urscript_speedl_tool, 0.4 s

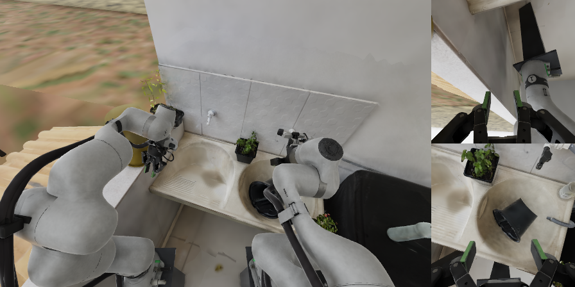R 319 675 464, 0 89 46, 100 0 0, 91. L -323 748 461, -35 83 -43, 85 9 -52, 42. Camera 1072, 0 75 66, 100 0 0

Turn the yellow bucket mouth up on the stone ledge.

speedl(in_tool([0.000, 0.000, 0.000, 0.00, 0.00, 0.00]), a=5) # right
rq_move(0) # right
speedl(in_tool([0.061, -0.003, 0.017, 0.00, -0.64, 0.31]), a=5) # left
rq_move(138) # left
